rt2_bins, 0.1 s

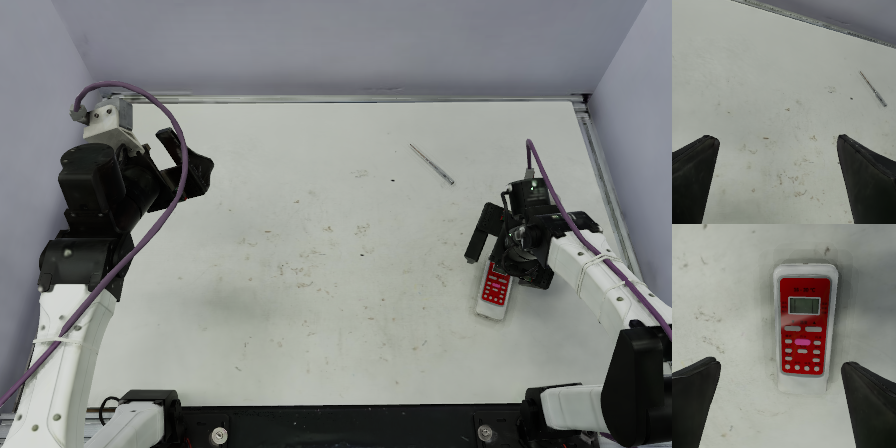R 276 -273 77, 40 -5 -91, -39 -91 -12, 90. L 333 259 302, 93 -18 -33, -3 -91 41, 90. Camera -153 26 947, 51 0 -86, -1 -100 0

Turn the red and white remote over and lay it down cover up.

0 128 128 126 128 128 128 2 128 128 128 128 128 128 0
